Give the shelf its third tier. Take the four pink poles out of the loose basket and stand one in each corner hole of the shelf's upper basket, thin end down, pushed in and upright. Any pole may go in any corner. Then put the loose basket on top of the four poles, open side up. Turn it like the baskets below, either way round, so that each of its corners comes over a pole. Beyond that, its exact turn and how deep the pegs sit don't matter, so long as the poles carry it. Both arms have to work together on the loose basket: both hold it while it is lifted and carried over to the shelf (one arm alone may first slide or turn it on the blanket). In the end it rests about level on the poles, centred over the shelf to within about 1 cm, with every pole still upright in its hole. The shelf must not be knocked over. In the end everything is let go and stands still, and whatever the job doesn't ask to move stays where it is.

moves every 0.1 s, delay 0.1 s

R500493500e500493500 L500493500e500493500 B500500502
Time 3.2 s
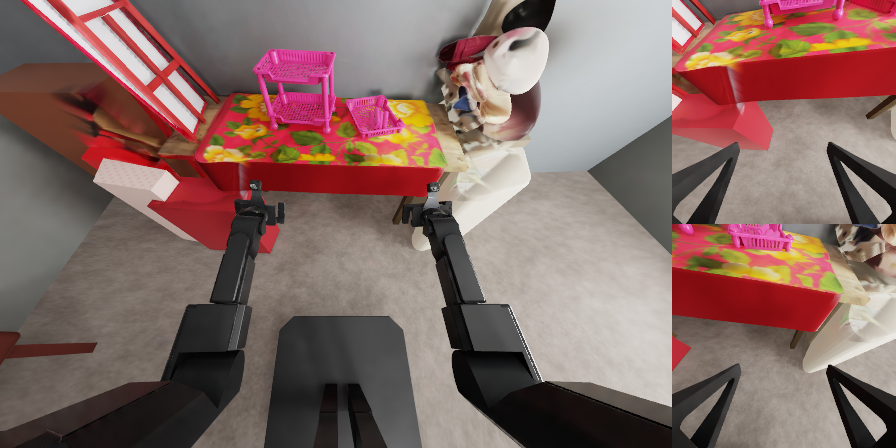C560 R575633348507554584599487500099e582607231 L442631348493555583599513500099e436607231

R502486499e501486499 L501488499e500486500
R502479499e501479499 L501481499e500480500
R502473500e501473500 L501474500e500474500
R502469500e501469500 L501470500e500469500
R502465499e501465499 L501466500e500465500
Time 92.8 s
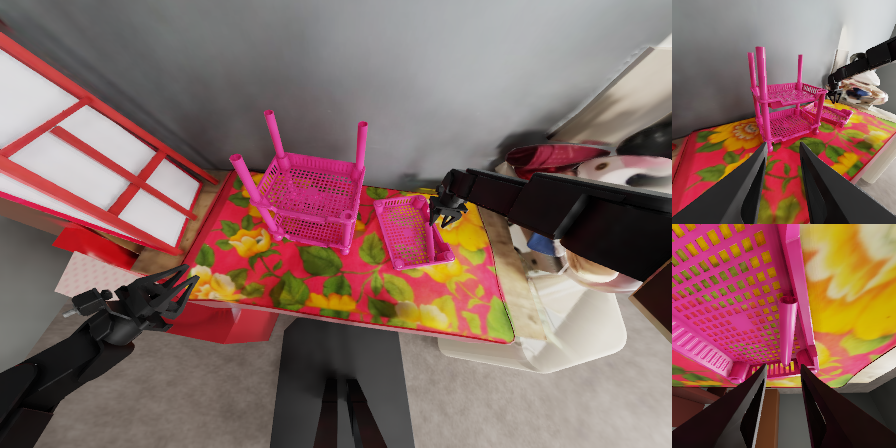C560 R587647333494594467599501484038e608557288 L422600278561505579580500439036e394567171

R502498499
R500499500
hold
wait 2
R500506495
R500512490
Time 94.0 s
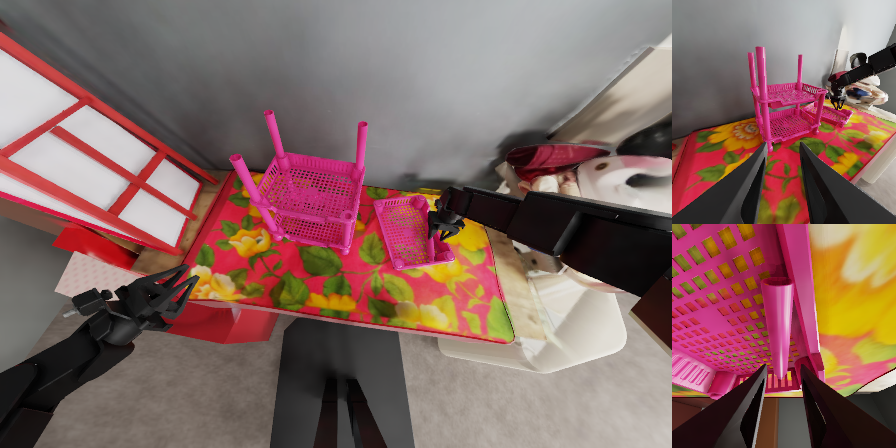C560 R588661323495594467599500484038e608563284 L422600278561505579580500439036e394567171

R494521497
R495516498
R497514495
R495511493
R493509494
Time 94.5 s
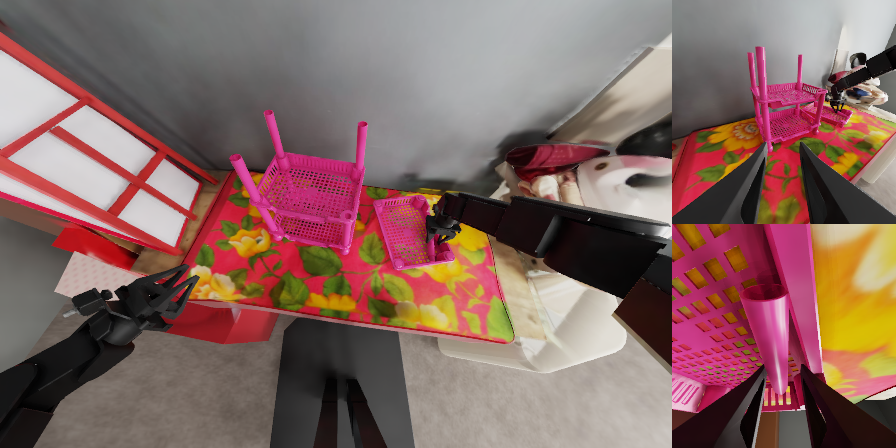C560 R588665324495594468599499483039e605566285 L422600278561505579580500439036e394567171

R493508494
R493508494
R493507494499501501461
R493507494499501501461
R494506495498500501475
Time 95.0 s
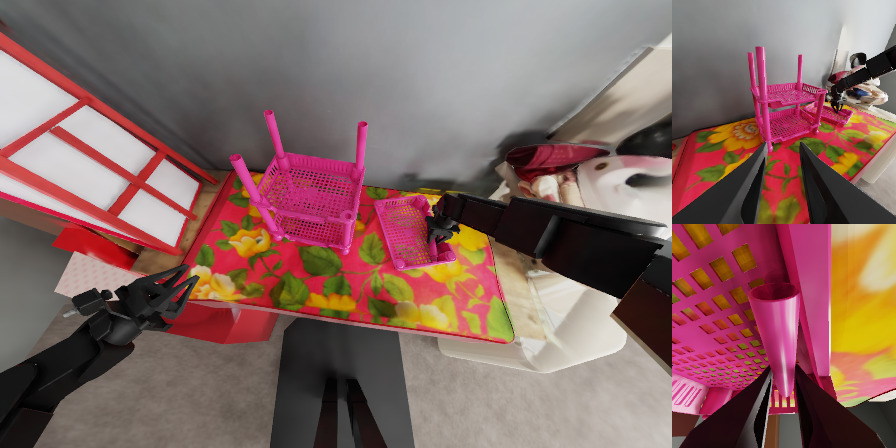C560 R587665324494595468599500483022e604566285 L422600278561505579580500439036e394567171

R495505495498500501478
R497505496499500501478
R497504496499500501478
R498503496
R498503496
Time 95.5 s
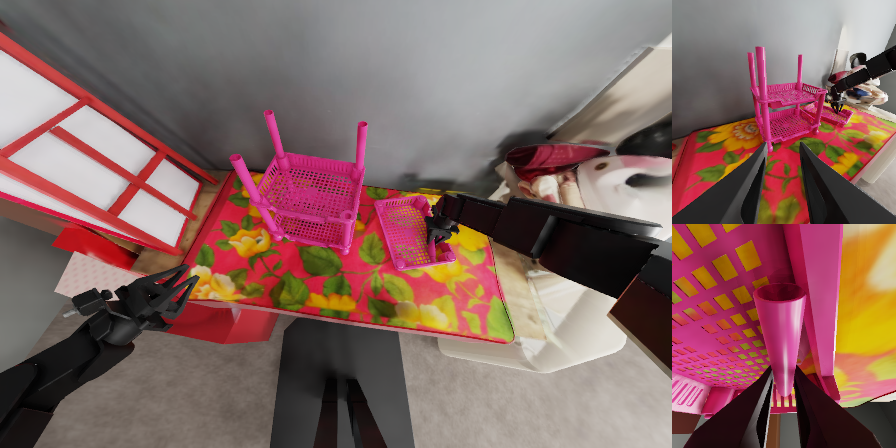C560 R587666324493594467598501482022e604566285 L422600278561505579580500439036e394567171

R498503496
R498503496
R498503496
R498503496
R498503496
R498503496
R498503496
R498503497
R498502497
R498502497
R498502497
R498495499
R498487502
R498468509
R499450518503498500490
R494435521512496501490
R488426520520496502490
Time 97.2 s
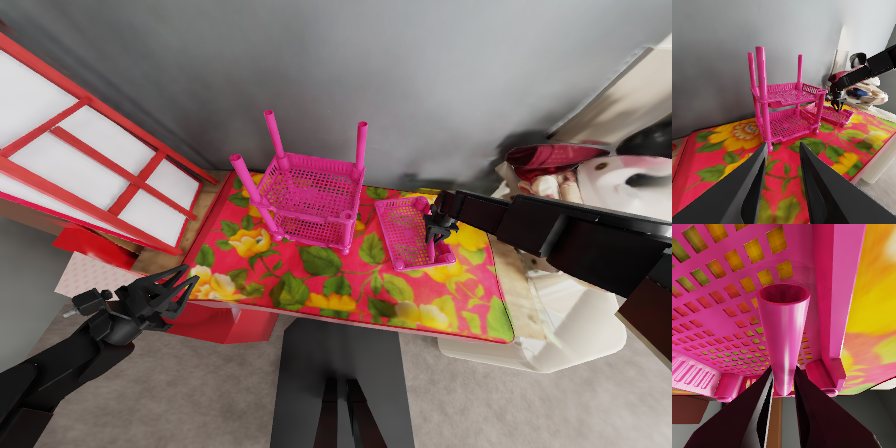C560 R584655325494594467598500481022e609562283 L422600278560505579580500439036e394567171

R473424505524492505490
R461421499528489506490
R456415495531489506490
R455410493533489506490
R453408491535488507490
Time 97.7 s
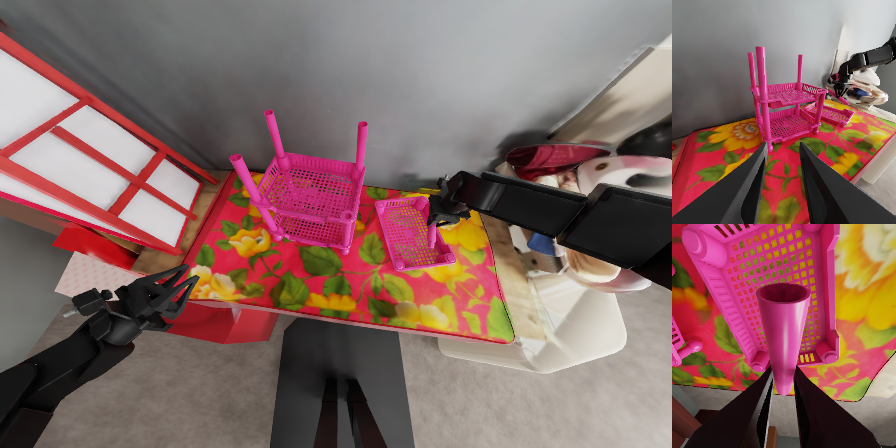C560 R570626325490599506599510491022e623552274 L422600278561505579580500439036e394567171

R451410488536488507490e516493480
R450419485537488506490e508503486
R449431481535488507490
R452438482534488506490
R451440482533488506490
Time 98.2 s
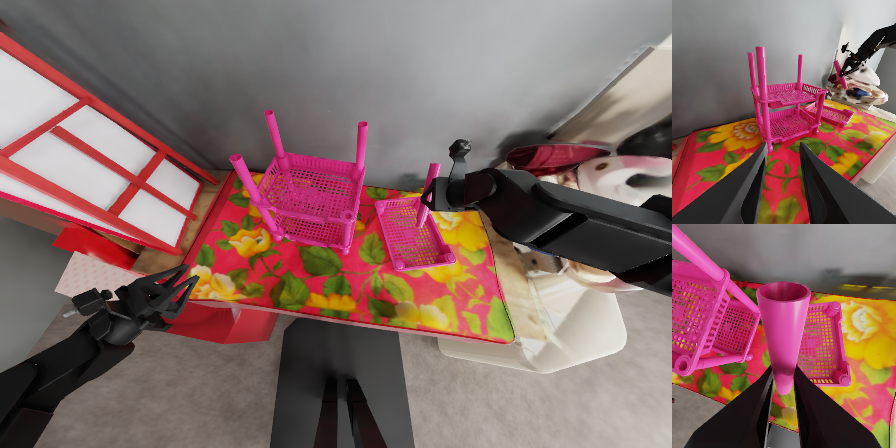C560 R551591323480575563598516513022e625554270 L422600278561505579580500439036e394567171

R447448479532487506490
R448452481533486506490
R452468483531487505490e474529511
R457478488531489504490e476537500
R459502487525492504490
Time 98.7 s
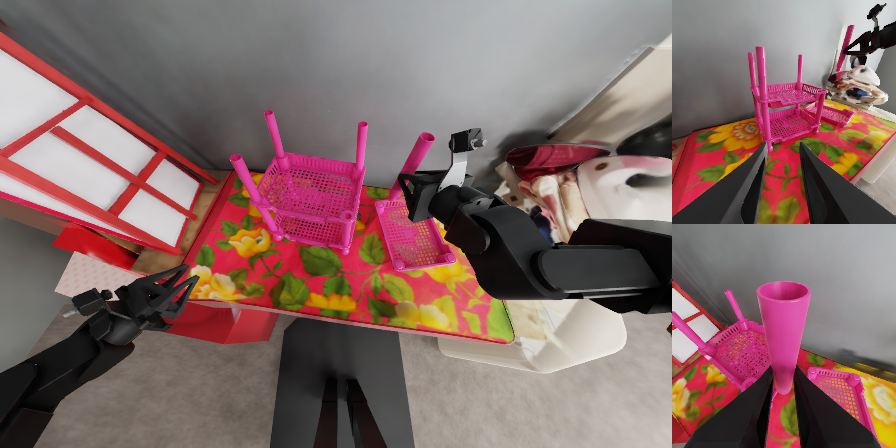C560 R526568315459521589591510540022e614564277 L422600278560505579580500439036e394567171

R462507493525495502490
R468510498515497500490
R473515499505499498490
R484513501503500498490e486515497
R490514501e495513491
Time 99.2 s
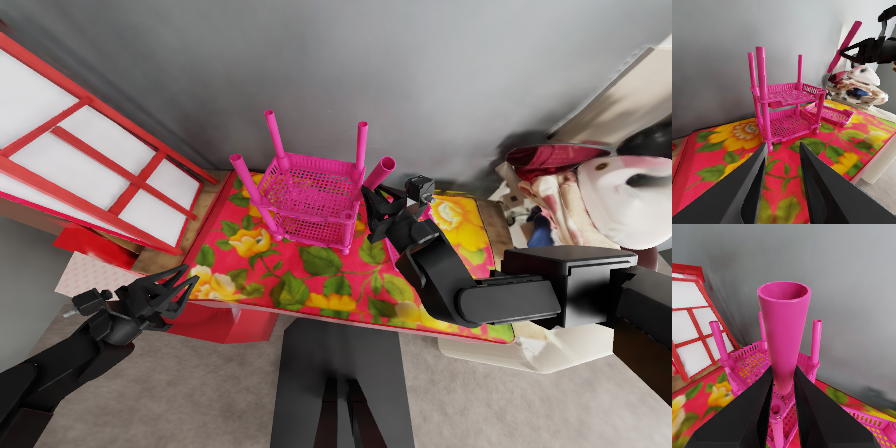C560 R510574311452500588588503548022e603578275 L422600278560505579580500439036e394567171

R501514504
R501507506
R500504506
R500505505
R500504505
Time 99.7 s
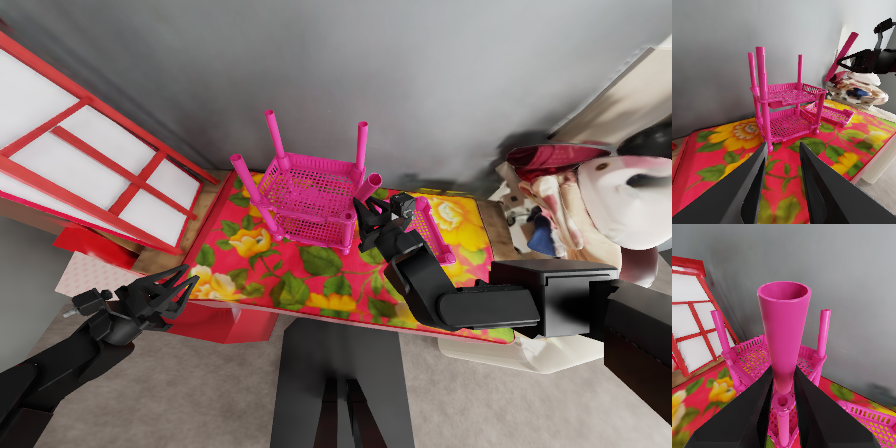C560 R509581311454501589589503546022e601583272 L422600278561505579580500439036e394567171

R500502505
R500501505
R500502505
R501500505
R501499504
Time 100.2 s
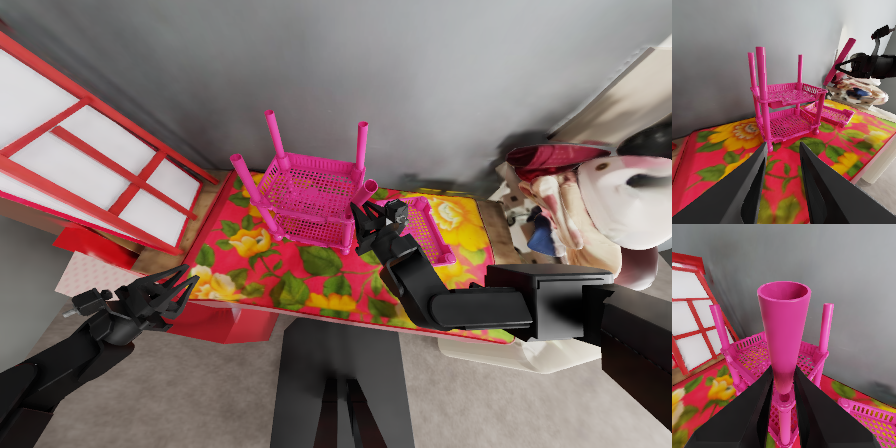C560 R508584311454501589589502546022e600585270 L422600278561505579580500439036e394567171

R502497505
R501496505
R502495505
R502494505
R502494505
R502494505
R502494504
R502496503
R502497503
R502497503
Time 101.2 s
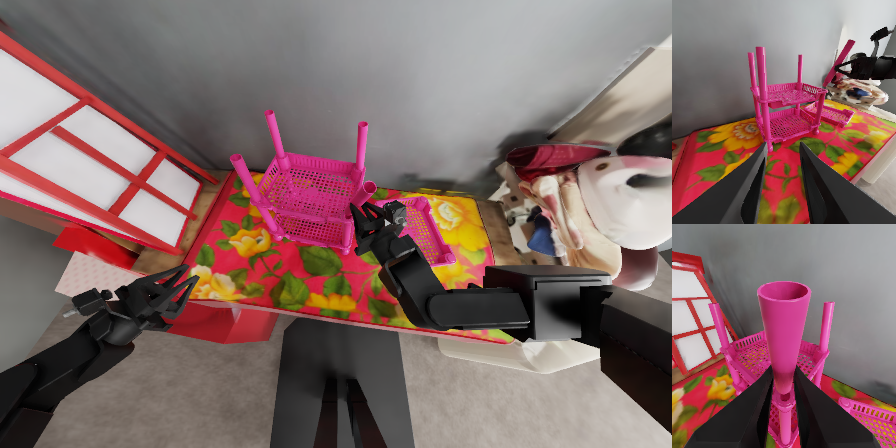C560 R508584311454501589589502546022e600585270 L422600278561505579580500439036e394567171

R502498502
hold
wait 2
R501504500
R503509501
R503514501
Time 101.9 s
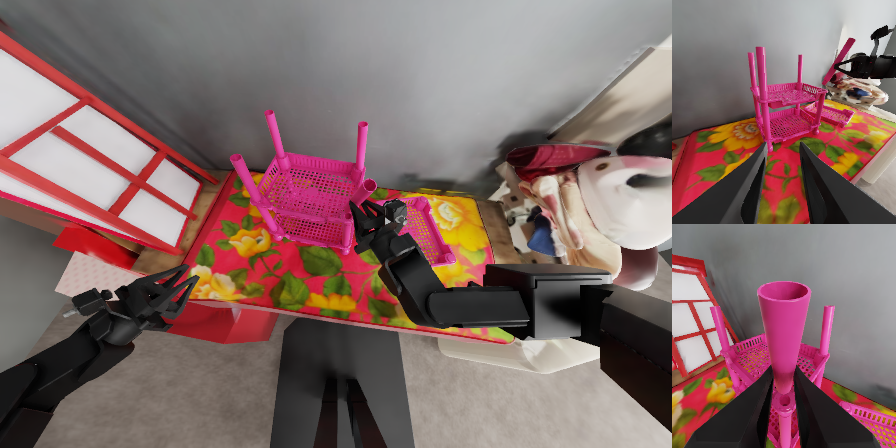C560 R507583312453498588588503547022e600585270 L422600278561505579580500439036e394567171

R503515500
R502516498
R501515497
R501512498
R500512497
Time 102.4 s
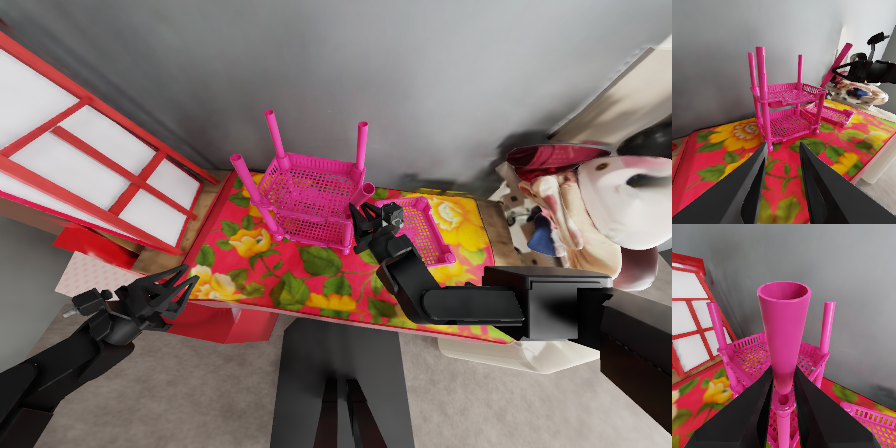C560 R507587313454498589589501546022e600586269 L422600278561505579580500439036e394567171

R500510497
R500509497
R501508497
R501507498
R501506497
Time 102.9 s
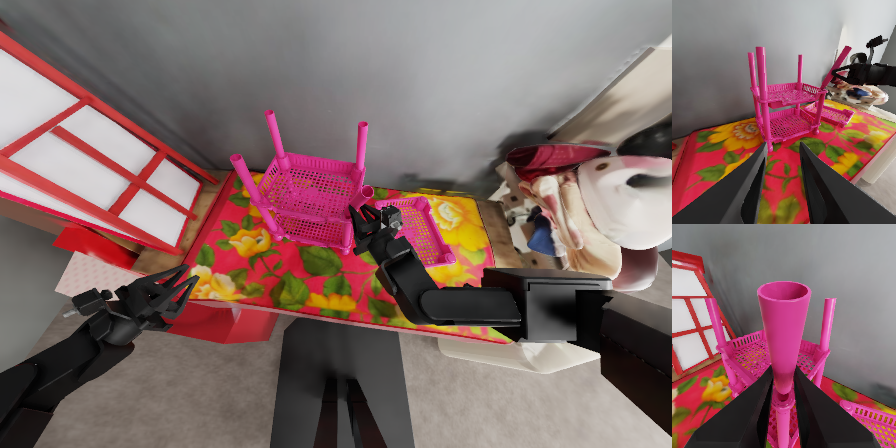C560 R508588313454498589589501546022e600586268 L422600278561505579580500439036e394567171

R500505497
R500505497
R501505496
R502505496
R502503497
R503502497
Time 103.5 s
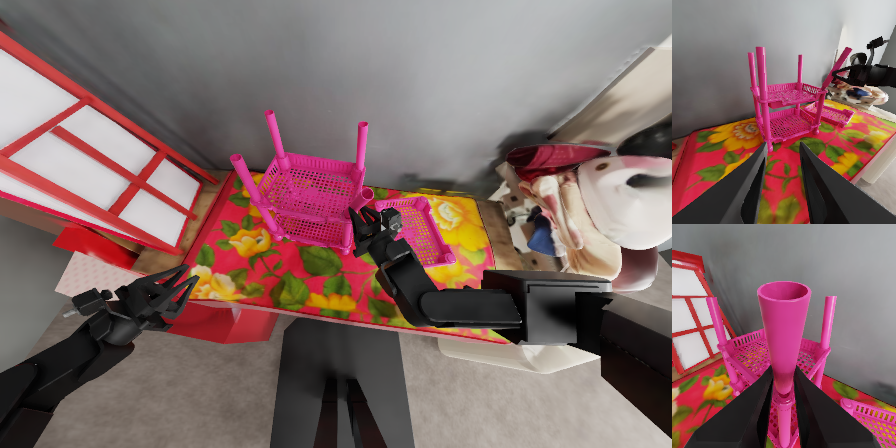C560 R508589312454498589589502546022e600587267 L422600278561505579580500439036e394567171

R504503496
R504503497497500499490
R504503498496500498490
R501502502492499495490
R498501506488499493490
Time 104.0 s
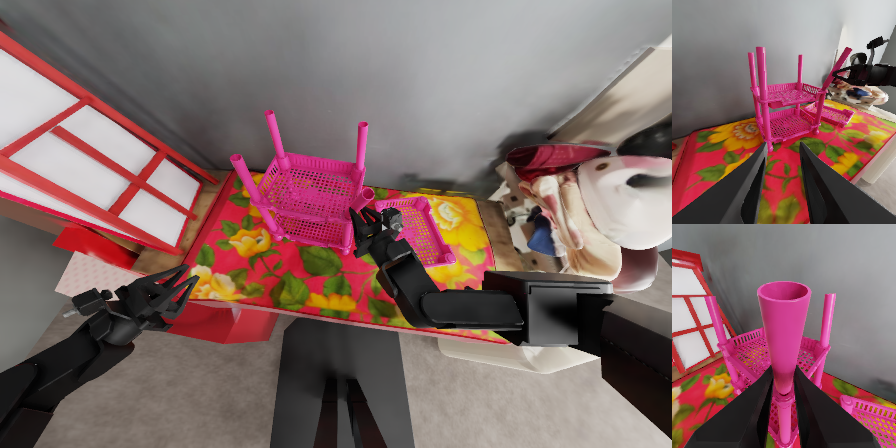C560 R508591312454507589589503546022e600585270 L422600278561505579580500439036e394567171

R495495510487499492490
R492496510485499491490
R489496509486498492490e486484528
R487493508488498494490e486486524
R491492504494499498490
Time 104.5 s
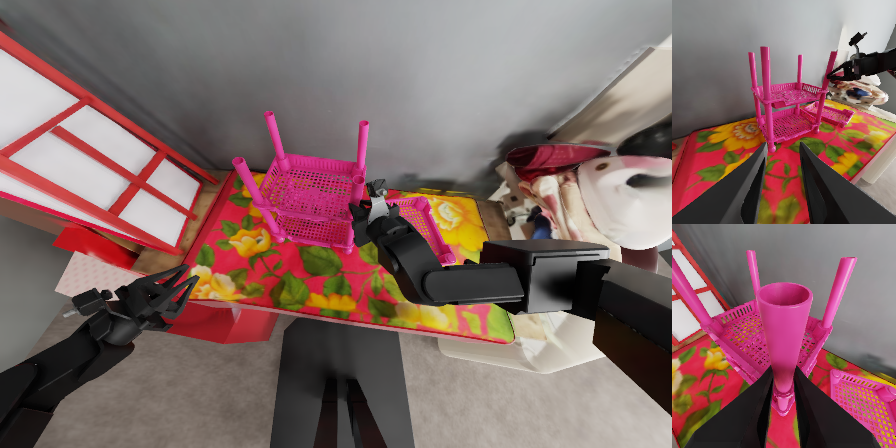C560 R508593317459538583590499545021e597578280 L422600278561505579580500439036e394567171

R492492500
R495495498
R496495499
R496495499
R496495498
R496496499
R497497500
R497498500
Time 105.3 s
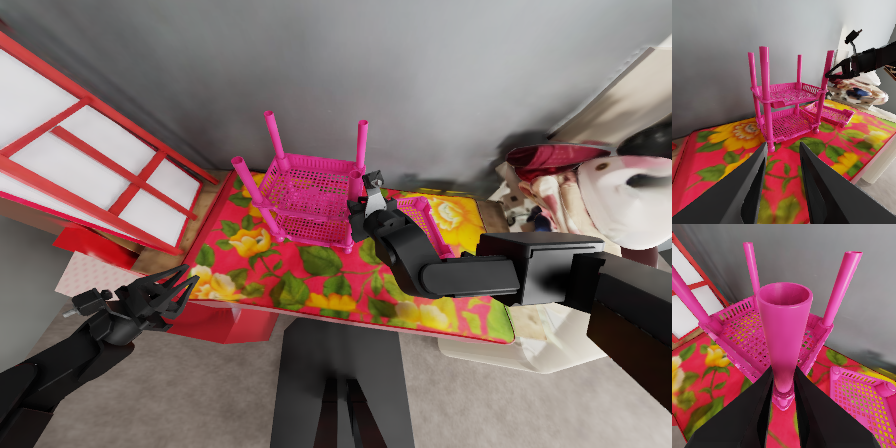C560 R507592318459539582590500544021e596577282 L422600278561505579580500439036e394567171

R498498500
hold
hold
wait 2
R500502500
R500504500
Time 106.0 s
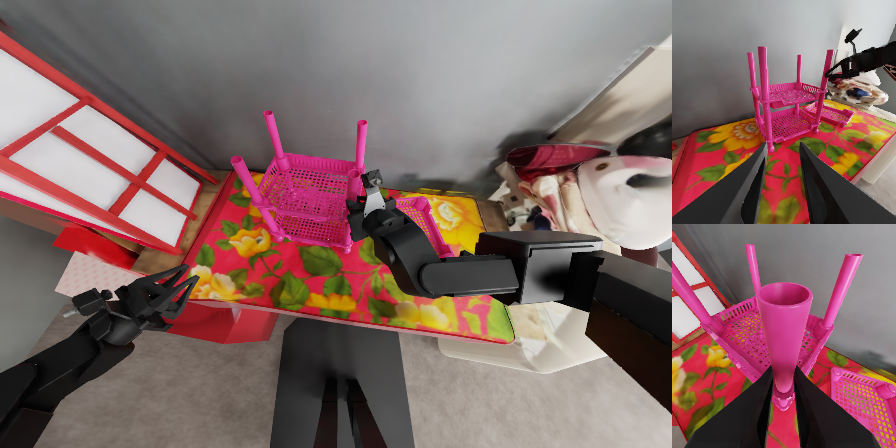C560 R506591318459539582589500545021e595577283 L422600278561505579580500439036e394567171

R501506500
R501507499
R502506499
R502506499
R502506499499501500519
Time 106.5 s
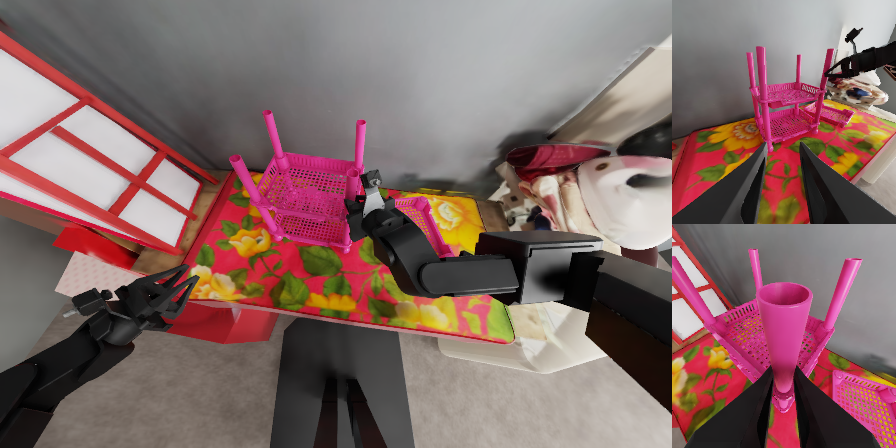C560 R505591318457537582589500546021e595577283 L422600278561505579580500439036e394567171

R502506498499501500519
R502507498498501499517
R502505499
R505501493
R508500486
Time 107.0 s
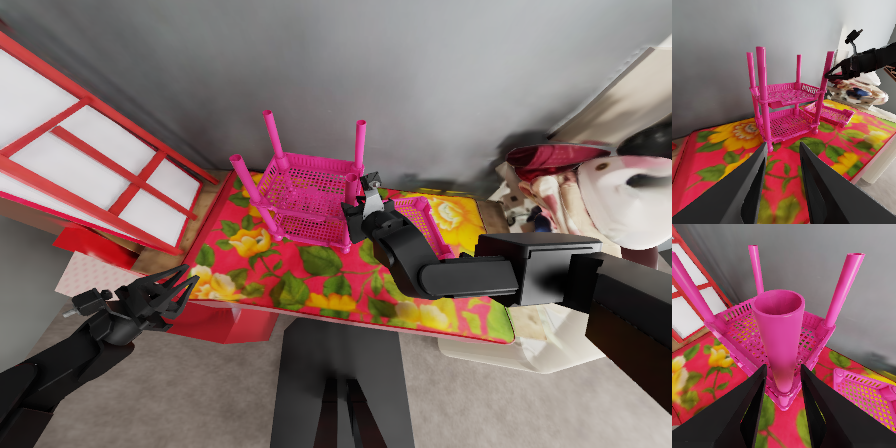C560 R506592318458538583589500545038e596578281 L422600278561505579580500439036e394567171

R517499468
R524498454498499499500e520509474
R546505467490504493500e534498474
R562511487484511488500
R563518505485515483500
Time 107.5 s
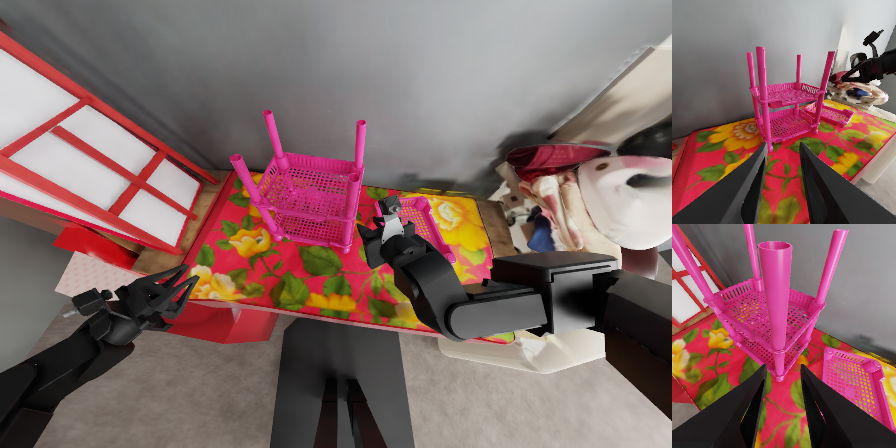C560 R522597304470553579592495539038e602581274 L422600278561505579580500439036e394567171

R552528509484516481500e516492492
R535550507485516481500e500514483
R530571507485518483500
R519578502487513486500
R511569504491509489500e483527482
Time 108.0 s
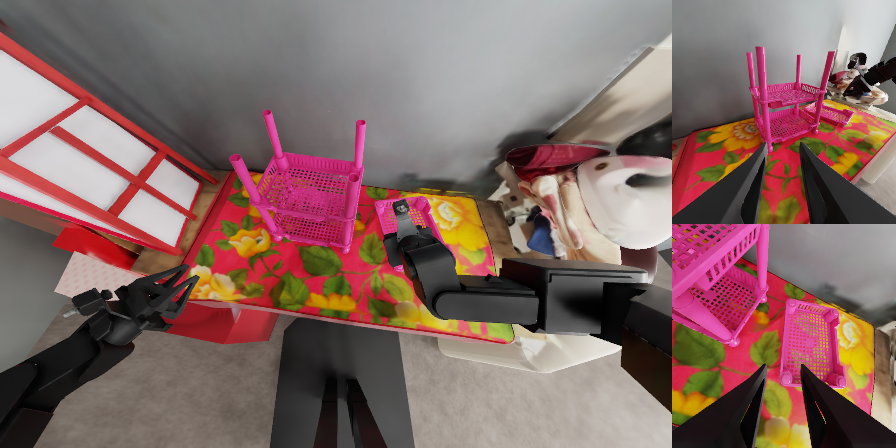C560 R538621307506576565595476520038e605582269 L422600278561505579580500439036e394567171

R512557502493507491500e487523480
R512549499493508494500
R508529502497505495500
R505516504499503497500
R502507502
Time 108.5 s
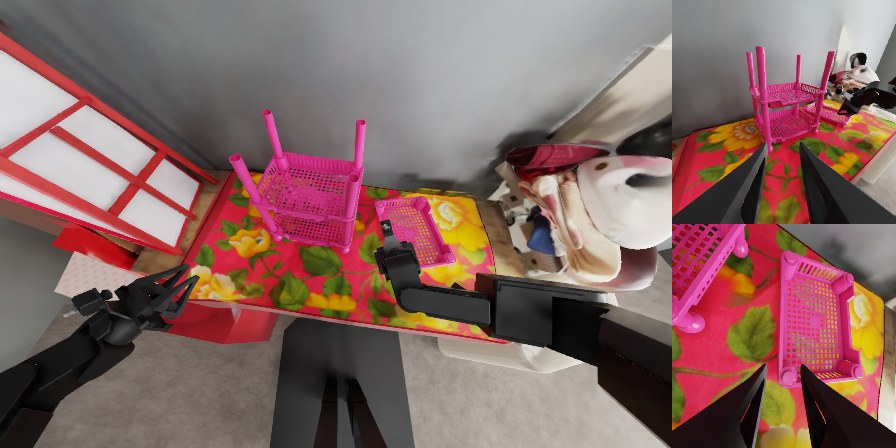C560 R541641307518579558594468514038e600590264 L422600278561505579580500439036e394567171

R503503500
hold
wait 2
R502507502
R503514504
R507530506499502499500
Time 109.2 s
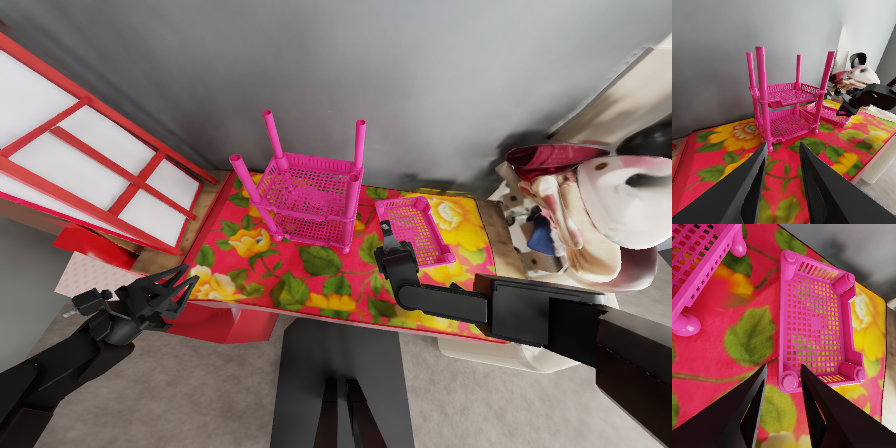C560 R542644309519579558594468514038e599591263 L422600278561505579580500439036e394567171

R509540510499503499500
R511539512499503498500
R512533513499502498500
R509521512
R508513509
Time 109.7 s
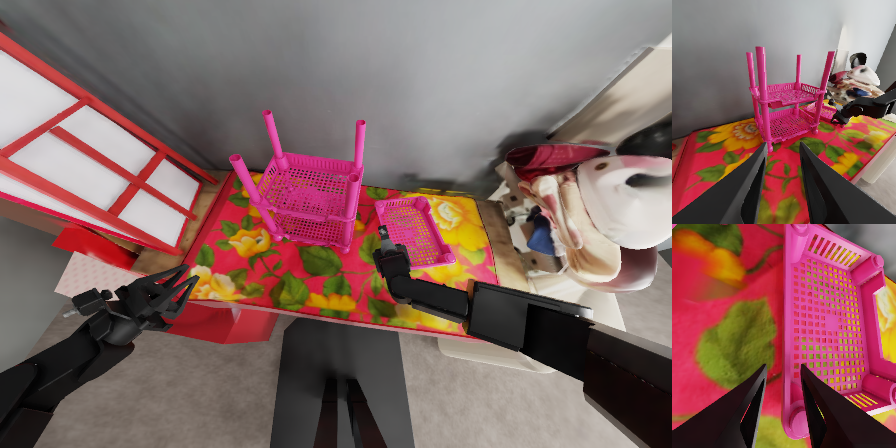C560 R545660315520579558594467513038e596595259 L422600278561505579580500439036e394567171

R503508504
R502506503
R500504501
R501502499
R500501499500501500461
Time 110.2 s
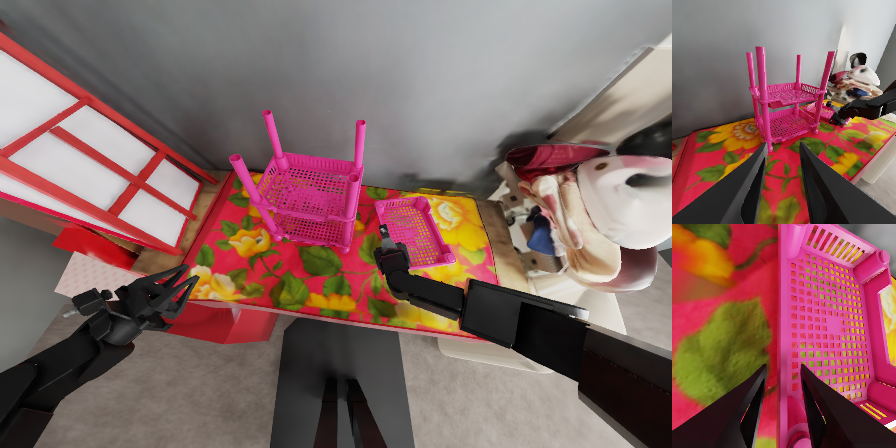C560 R546662316520579557594467512038e595595259 L422600278561505579580500439036e394567171

R500500499500501500461
R499500499499500500475
R499500500500500500494
R500500500500500500494e499502496
R499500500500500500494
